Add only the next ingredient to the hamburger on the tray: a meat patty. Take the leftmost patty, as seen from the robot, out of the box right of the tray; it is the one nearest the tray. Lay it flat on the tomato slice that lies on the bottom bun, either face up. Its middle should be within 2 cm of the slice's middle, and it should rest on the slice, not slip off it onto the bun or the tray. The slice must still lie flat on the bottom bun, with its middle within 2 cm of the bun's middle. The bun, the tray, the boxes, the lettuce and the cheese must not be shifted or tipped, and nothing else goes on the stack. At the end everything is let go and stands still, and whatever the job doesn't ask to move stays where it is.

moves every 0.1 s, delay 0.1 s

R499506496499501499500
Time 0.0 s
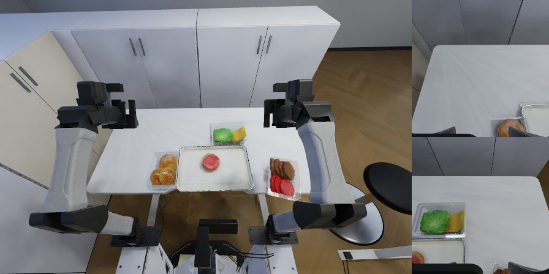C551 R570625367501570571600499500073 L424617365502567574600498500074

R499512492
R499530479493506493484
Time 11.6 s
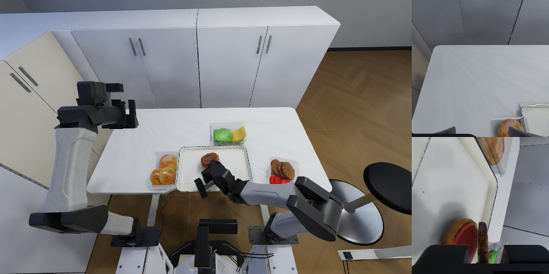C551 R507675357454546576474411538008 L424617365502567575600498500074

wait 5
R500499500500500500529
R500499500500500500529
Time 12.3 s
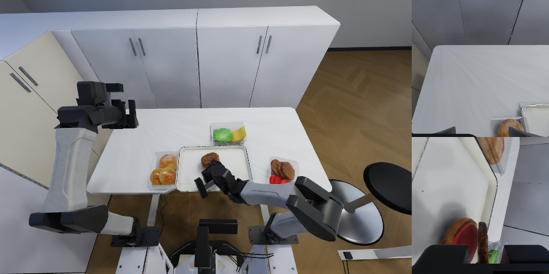C551 R508675357455546576474411538010 L424617365502567575600498500074

R499499500500500500524
hold
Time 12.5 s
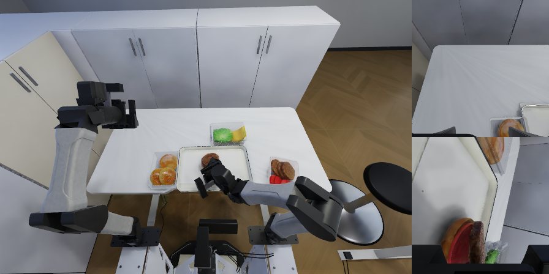C551 R508675357455546576474411538036 L424617365502567575600498500074

hold
hold
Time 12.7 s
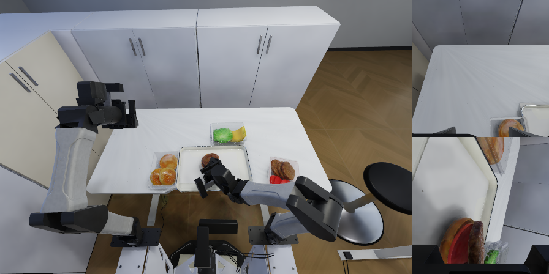C551 R508675357455546576474411538037 L424617365502567575600498500074

hold
R502499496500500500516
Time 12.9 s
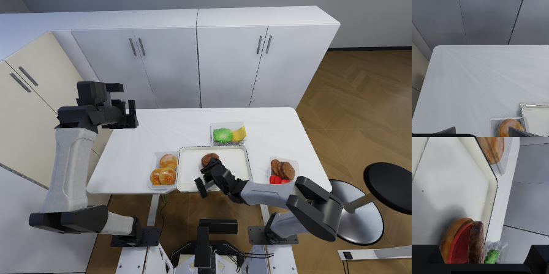C551 R508675357455546576474411538037 L424617365502567575600498500074

R504499493500500500516
R508499487500500500507
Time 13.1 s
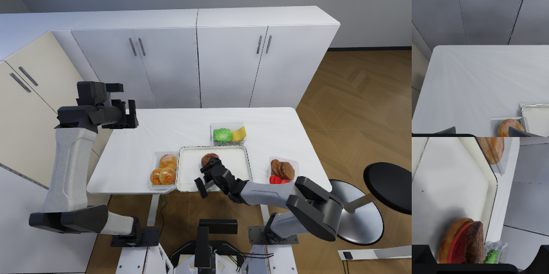C551 R508676357455546576474411538055 L424617365502567575600498500074

R512498482
R519491481
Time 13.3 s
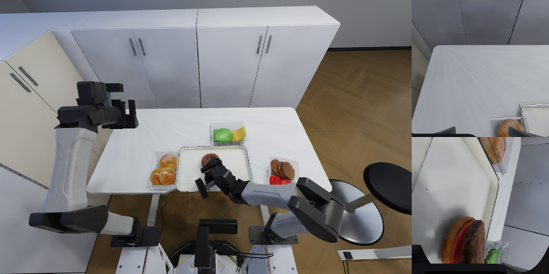C551 R509676356455546576473412538054 L424617365502567575600498500074

R525484483
R534468496502502502500
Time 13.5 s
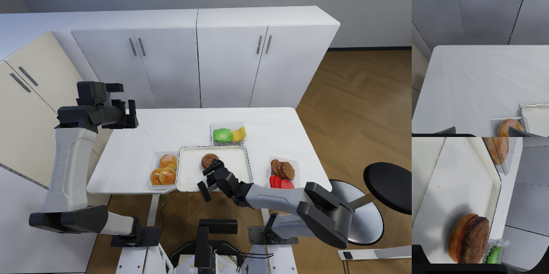C551 R513674352455548575472412539054 L424617365502567575600498500074

R538457507502502502500
R537452515502501502500
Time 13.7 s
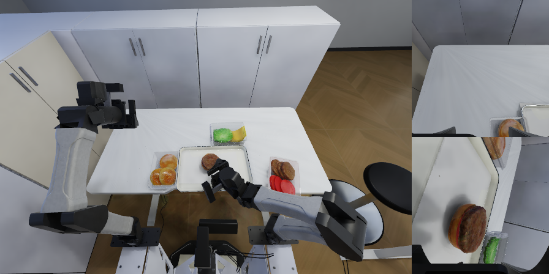C551 R518671352457549576472413540054 L424617365502567575600498500074

R526444518503497504500
R512447515505495505500
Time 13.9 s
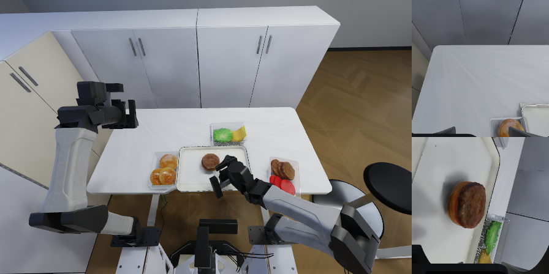C551 R528665355461551577473414543054 L424617365502567575600498500074

R504456510505494505500
R497474503504494503500
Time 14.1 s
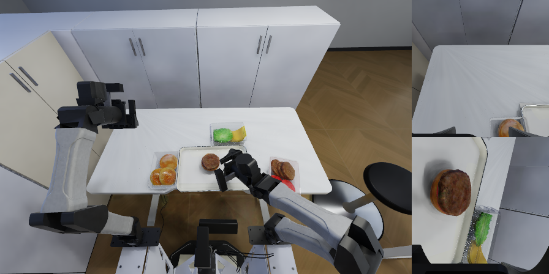C551 R530658358459548577474413541054 L424617365502567575600498500074

R496483501503496502500
R496485499503497502500
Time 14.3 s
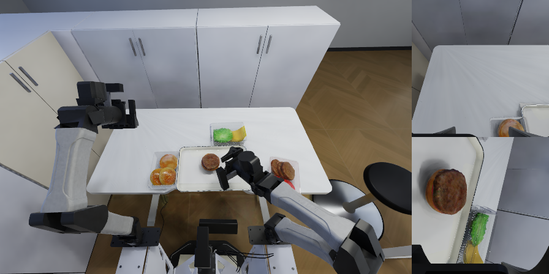C551 R530658358457549576473413541054 L424617365502567575600498500074

R497485500503498502500
R498485500503499502500
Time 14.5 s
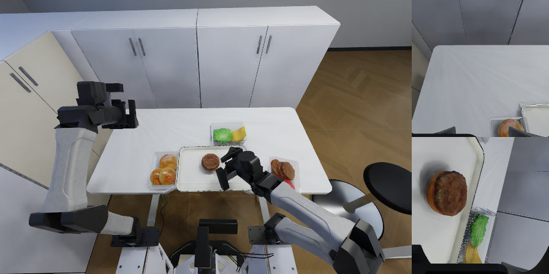C551 R530658358457549576473413541054 L424617365502567575600498500074

R499484500503499502500
R499485501503499502500
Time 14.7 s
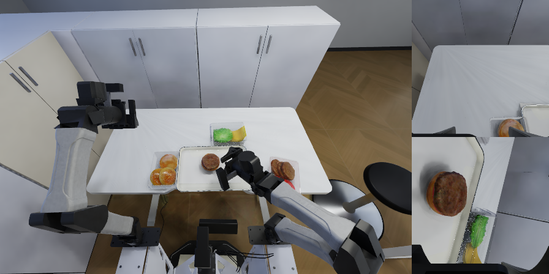C551 R530657358456548576473412540054 L424617365502567575600498500074

R499489501502500502500
R500496501
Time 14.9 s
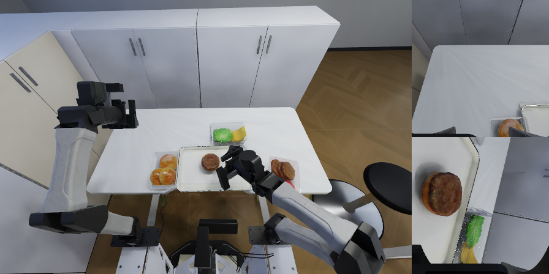C551 R529654358455546576474411538054 L424617365502567575600498500074

hold
hold
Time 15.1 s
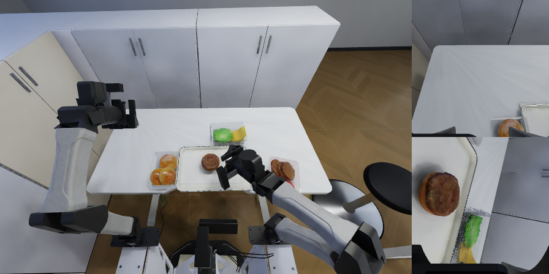C551 R529654358455546577474411538054 L424617365502567575600498500074

hold
hold
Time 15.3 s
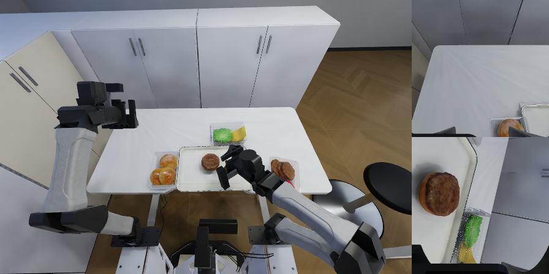C551 R529654358455546577474411538054 L424617365502567575600498500074

hold
hold
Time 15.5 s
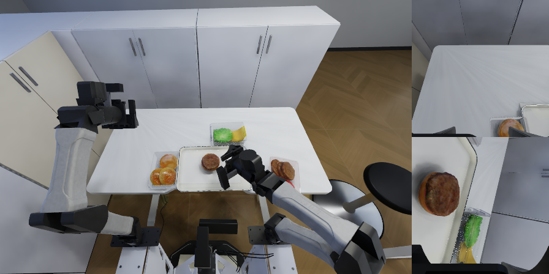C551 R529654358455546577474411538054 L424617365502567575600498500074

hold
hold
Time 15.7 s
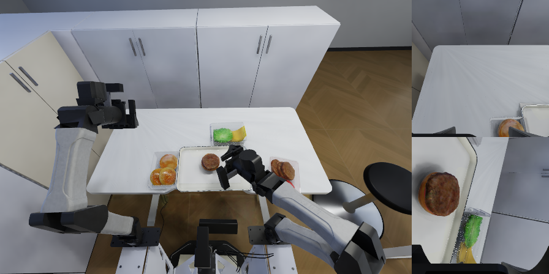C551 R529654358455546577474411538054 L424617365502567575600498500074

hold
hold
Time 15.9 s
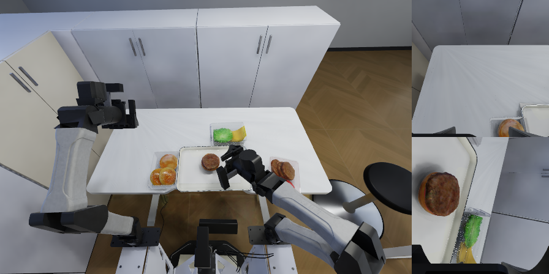C551 R529654358455546577474411538054 L424617365502567575600498500074

hold
hold
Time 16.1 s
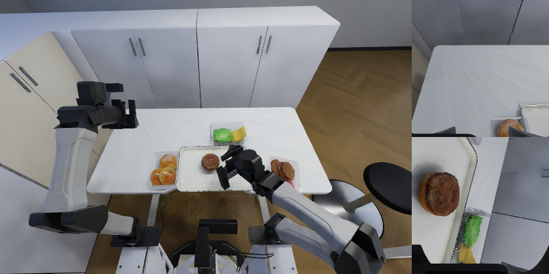C551 R529654358455546577474411538054 L424617365502567575600498500074

done
